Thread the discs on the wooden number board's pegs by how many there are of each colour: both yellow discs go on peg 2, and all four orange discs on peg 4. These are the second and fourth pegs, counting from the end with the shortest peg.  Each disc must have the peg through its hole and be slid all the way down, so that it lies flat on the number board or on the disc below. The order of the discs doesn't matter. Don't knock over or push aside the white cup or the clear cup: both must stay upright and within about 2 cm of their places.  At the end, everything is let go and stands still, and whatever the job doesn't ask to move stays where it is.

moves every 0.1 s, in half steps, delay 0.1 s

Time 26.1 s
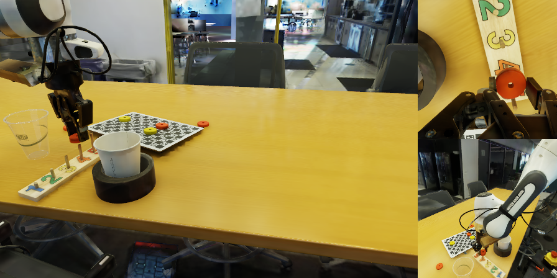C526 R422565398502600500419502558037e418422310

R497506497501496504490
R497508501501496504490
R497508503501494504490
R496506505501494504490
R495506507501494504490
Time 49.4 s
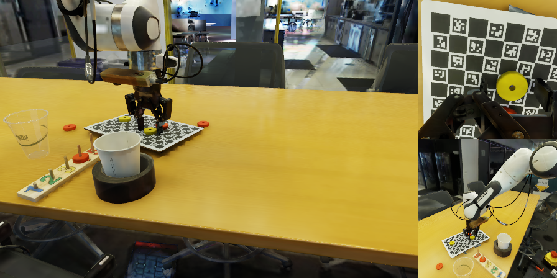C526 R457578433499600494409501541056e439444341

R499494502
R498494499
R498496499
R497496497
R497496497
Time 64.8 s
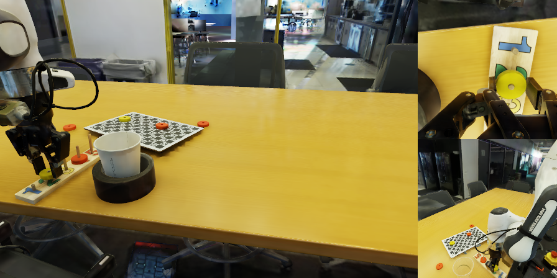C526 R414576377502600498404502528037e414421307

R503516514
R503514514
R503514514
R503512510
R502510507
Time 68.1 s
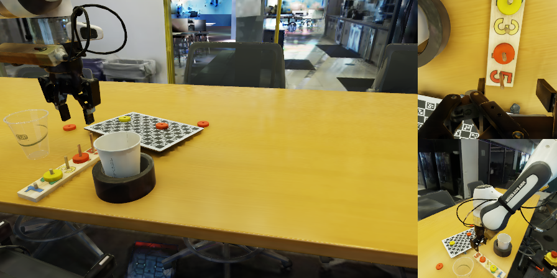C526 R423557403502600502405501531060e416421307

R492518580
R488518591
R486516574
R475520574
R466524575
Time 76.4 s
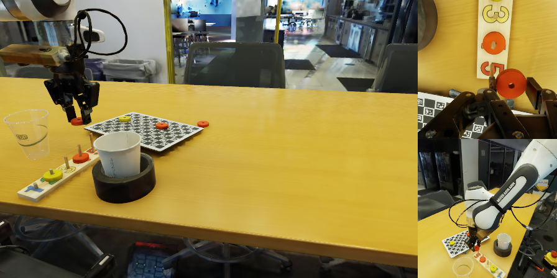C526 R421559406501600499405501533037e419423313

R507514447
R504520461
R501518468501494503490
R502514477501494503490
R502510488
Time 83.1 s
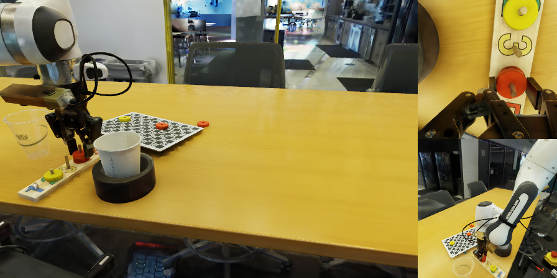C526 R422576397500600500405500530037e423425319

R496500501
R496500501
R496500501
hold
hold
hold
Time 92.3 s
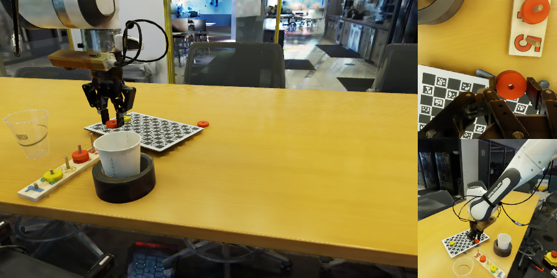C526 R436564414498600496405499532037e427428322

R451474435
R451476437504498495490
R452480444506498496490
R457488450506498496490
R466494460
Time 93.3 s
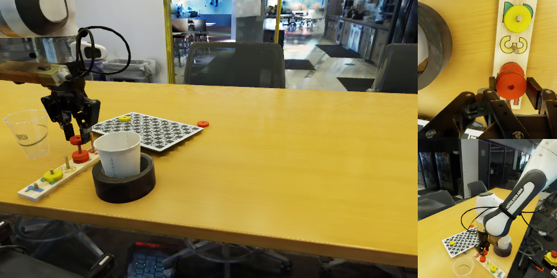C526 R423566395500600498405500531037e418422310

R492502510
R493504512504498499490
R494502515
R494502515
R496504518
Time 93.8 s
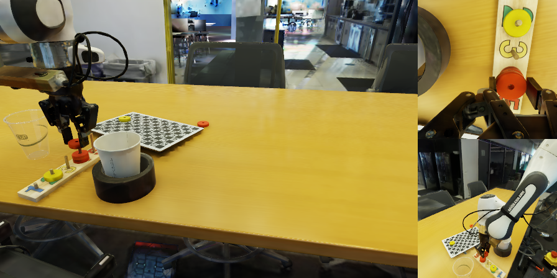C526 R422567394500600499405500531037e418422310

R496502518
R496500518
R496498518
R498496518
R498496518
R498496518
R498496518
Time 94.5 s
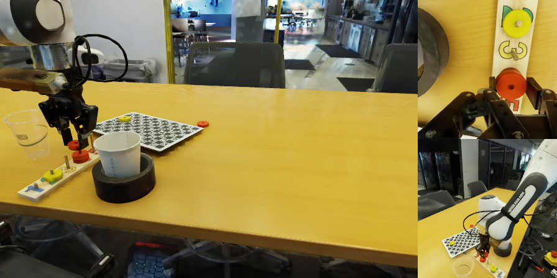C526 R422568394500600500405500531037e418422310

R498498516
R500498513
R502500507
R503502503
hold
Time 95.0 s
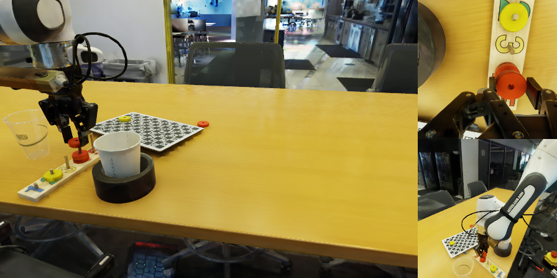C526 R422568396500600501405500530037e418422311

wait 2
R499498496
R499496496
R501496496
R501496496
R501496496
R501496496
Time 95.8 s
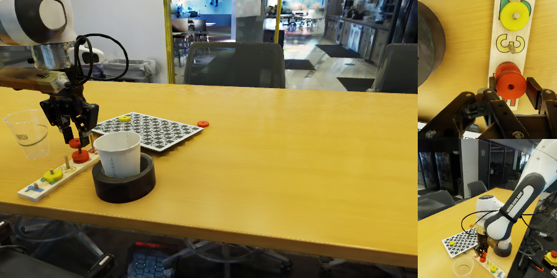C526 R422568397500600500405500530037e418422312

R501496498
hold
hold
hold
hold
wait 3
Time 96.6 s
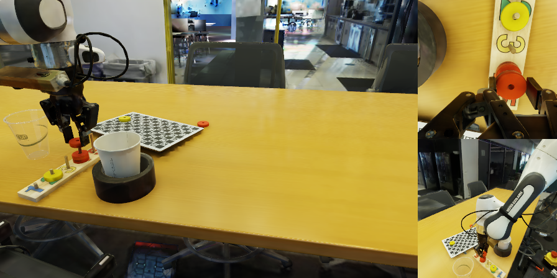C526 R422568396500600500405500530037e418422311

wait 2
R501504498
R501508496
R501510496
R501512496
R501512498
R501512498
R502512501
R501512503
R501512503
R501512504
R500512506
R502512507
R502512507
R502512507
R500512506
R500512506
R499512508
R499510508
R498506510
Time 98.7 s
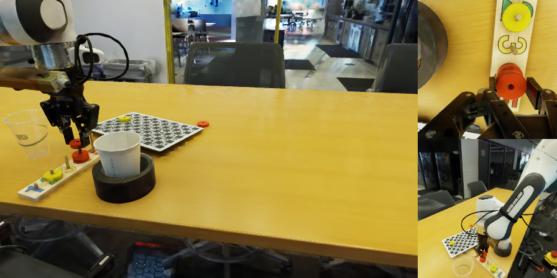C526 R422568396500600499405501530037e419422312

R499506508
R499506504
R499504504
hold
R501496503
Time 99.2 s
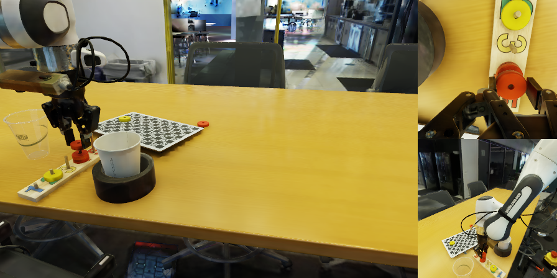C526 R422570397500600499405500530037e419423313

R501496503
R502496501
R500496500
R501496498
R501496498
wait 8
R499500496
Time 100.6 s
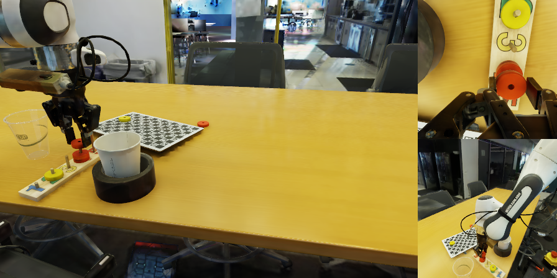C526 R422569398500600500405500530037e419423313

R499502496
R499504496
R497508497
R497514497
R495520496
R495520496
R494526498
R496530501
R495530502
R495528502
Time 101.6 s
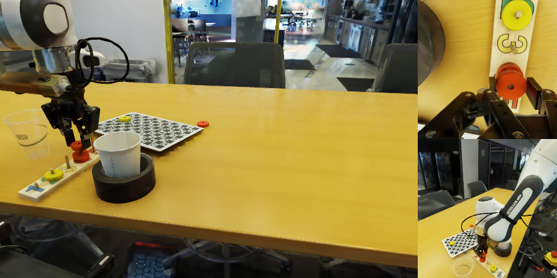C526 R422571397501600500405501530037e420423314

R497526503
R497522503
R497518503
R496516505
R496516505
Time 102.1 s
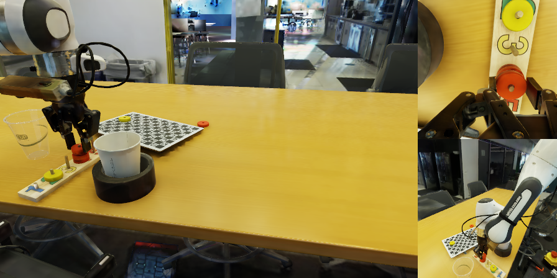C526 R422572397501600500405501530037e420424315

R497514503
R499510504
R499506504
R501500504
R499500504
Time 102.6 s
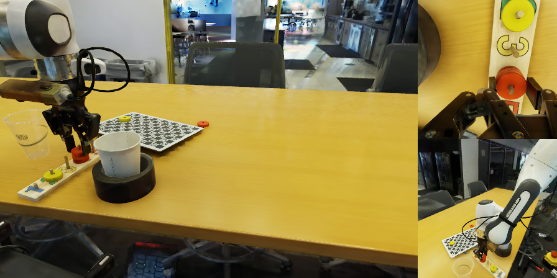C526 R422574397500600500405500530037e421424317

R499500502500500500515
R500498500500500500515
R501490498500500500523
R501482498500500500516
R502454501500500500508
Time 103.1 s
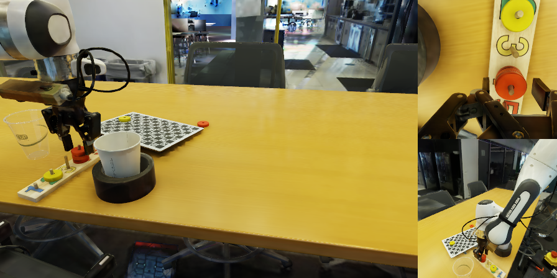C526 R422574397500600500405500530055e421424317

R504428501
R516420521496500501500
R526422539
R532432552
R536452564495498502500
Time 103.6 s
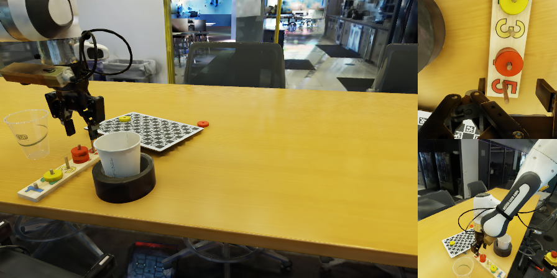C526 R424565403501600501405501532060e420423314

R537470573492498504500
R537484580492496504500
R532496586492496504500
R528504591492496504500
R526506593492496504500
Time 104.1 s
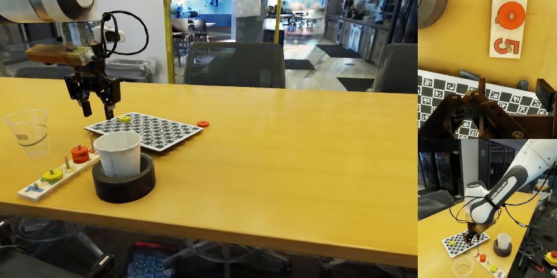C526 R430560417501600501405501533060e423426320

R519508594492498504500
R513508598490498503500
R509508597490500503500
R501512601493500502500
R499514602493500502500
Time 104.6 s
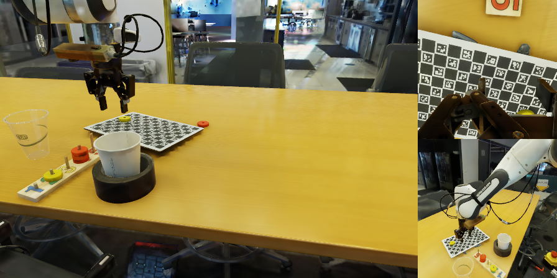C526 R434562434500600499405500532060e429434333

R496516599493500502500
R491522599493500502500
R489524594493500502500
R489524581493502502500
R489528564493502502500
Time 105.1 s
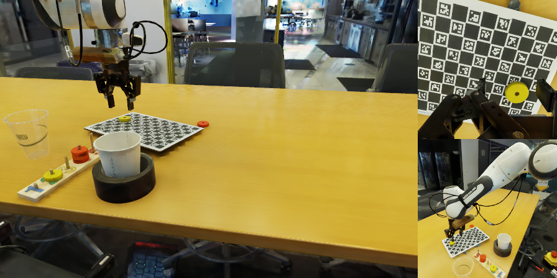C526 R433567451499600498405500532060e431446346

R491528548493502502500
R493526536493500502500
R496514524493500502500
R497510514493500502500
R498506506
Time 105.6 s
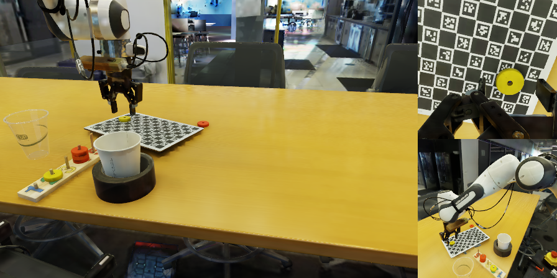C526 R431575459498600496405500533060e432456354

R499504502
R498504499
R498502499
R498504499
hold
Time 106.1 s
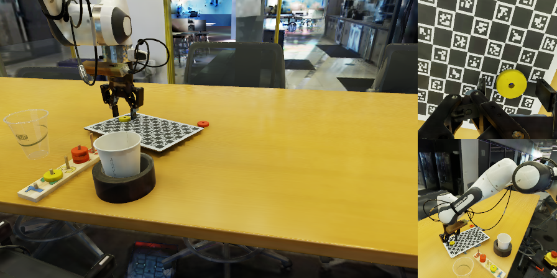C526 R431578459498600495405500533060e432459355

R498496499
R497492501
R497488501
R497486503
R499486502
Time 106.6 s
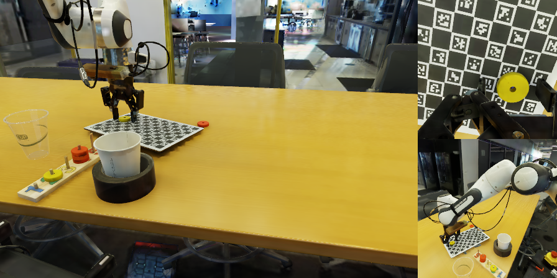C526 R431580459498600494405500532060e432460356

R499486502
R498488499
R499490497
R498492495
R498494495
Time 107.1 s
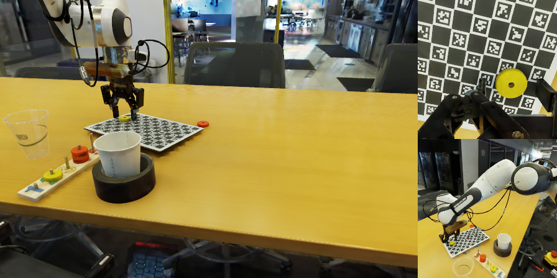C526 R431579460498600494405500532060e432460356

R498496495
R499498496
R499498497
hold
hold
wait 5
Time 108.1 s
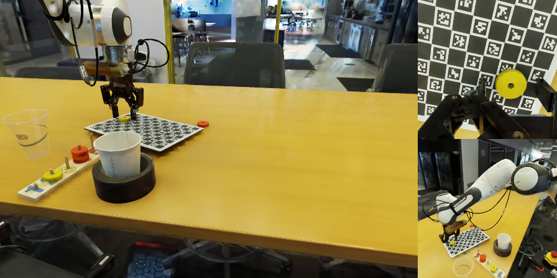C526 R431578460498600494405501533059e432460356

hold
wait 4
R501500498500500500460
R501500498500500500460
R501500498500500500460
R501500498500500500460
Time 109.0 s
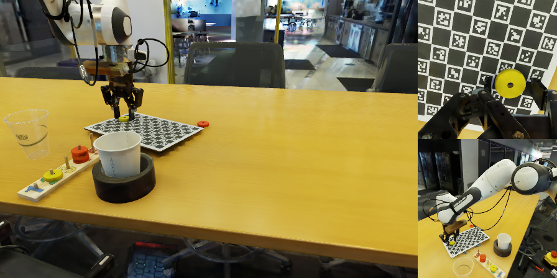C526 R431578460498600494406500533043e432459356

R501500498500500500462
R499502497500500500463
R499502497500500500463
R499500497500500500463
hold
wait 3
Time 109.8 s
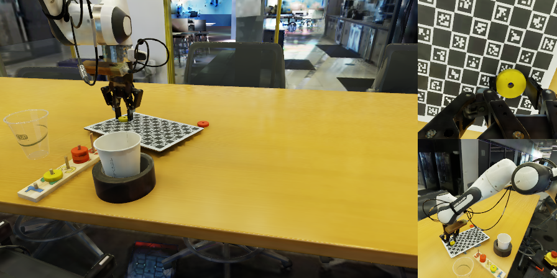C526 R431578459498600493406500533037e432459356

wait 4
R501490503
R501480503
R503460492
R502444482503498499490
R505440453
R506442426
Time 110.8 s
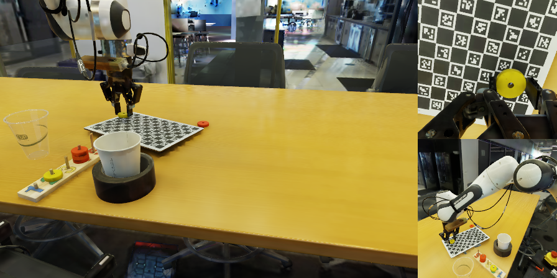C526 R431573459499600495406500533037e431456354

R504452420
R501462411
R496470407
R492476412506496502490
R489480409506496500490
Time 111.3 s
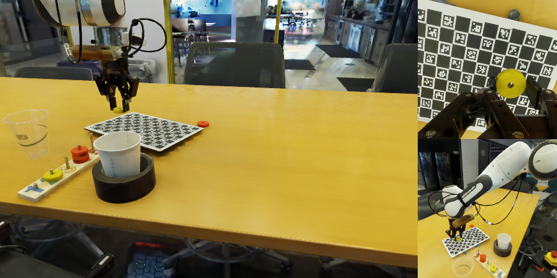C526 R433566445499600493406502533037e430444344

R488480406506496500490
R487480414506496500490
R484482411506496500490
R482482410508494501490
R483484419508494501490
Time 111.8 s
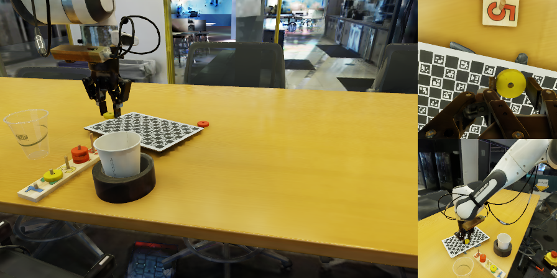C526 R431564428499600493406501533037e428433332

R480484416508494501490
R478486415507496498490
R479486424507496498490
R475488423507496498490
R473488422509494499490
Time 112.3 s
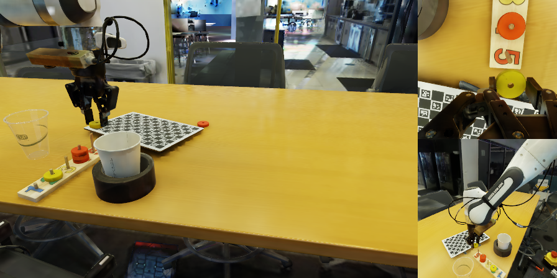C526 R428563411499600494406501533037e423426320

R475490429509494499490
R472492426509494499490
R470492425509494499490
R472494432507494498490
R469496433508494496490
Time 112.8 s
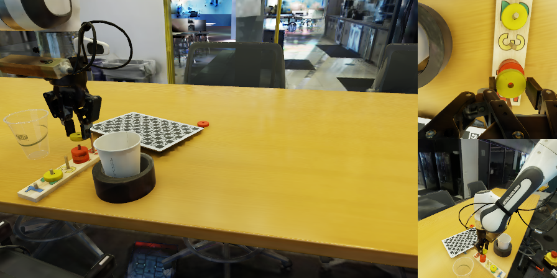C526 R423564395498600495406500533037e417422309

R466500436508494496490
R462502441510494497490
R464506453510492497490
R470508466510492497490
R473510480510492497490
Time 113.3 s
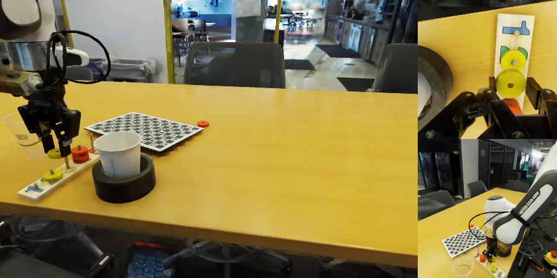C526 R418567380499600496405500533037e412420300

R478508490507494498490
R479506499507494498490
R483506511507494498490
R485506518507494498490
R487508523507494498490
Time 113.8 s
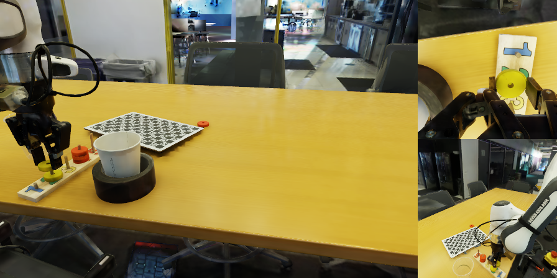C526 R416570375500600497405501532037e411419298

R487512525507496498490
R488510527506496500490
R488510527504496499490
R488510527
R489508530
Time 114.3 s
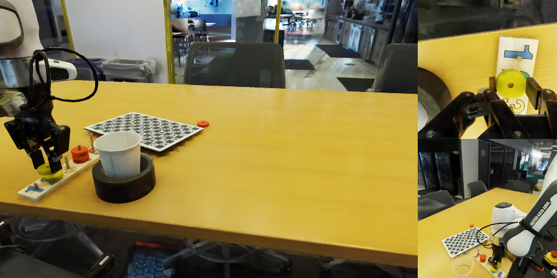C526 R416571374500600498405501531037e411419298

R489506530
R489504530
R489502530
R491502531
R490502526
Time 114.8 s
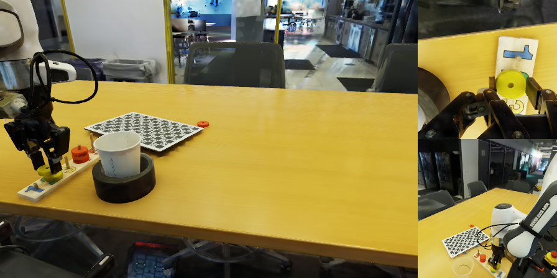C526 R415572374500600499405501530037e411420300

R494502523
R496502516
R499500508
hold
hold
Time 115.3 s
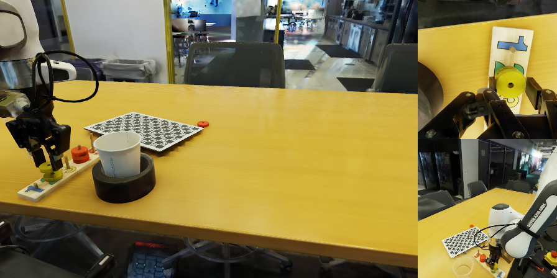C526 R414572378500600500405500530037e412420302

hold
R501498496
R501498496
R501498496
R501498496
R501498496
R501498496
R501498496
R501498496
R501498496
R501498496
R501498496
R501498496
hold
R499502496
R499506497
R499508497
R497508501
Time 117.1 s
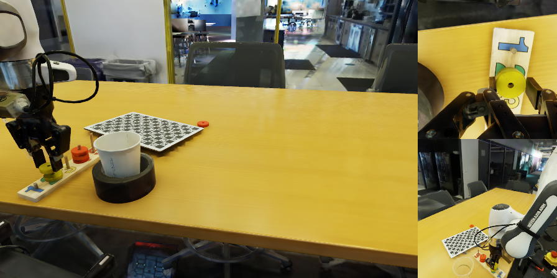C526 R414573377500600500404500530037e412420302

R499508504
R498508506
R497508508
R499508508
R498508510
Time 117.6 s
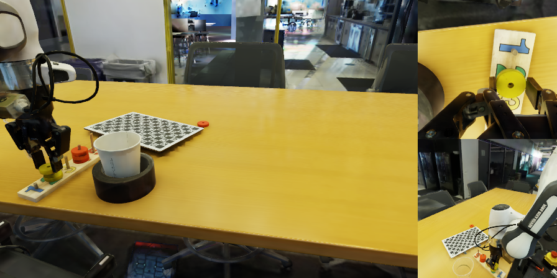C526 R414573377501600499404501529037e412420302

R498508510
R498508512
R497508514
R497508514
R498508512
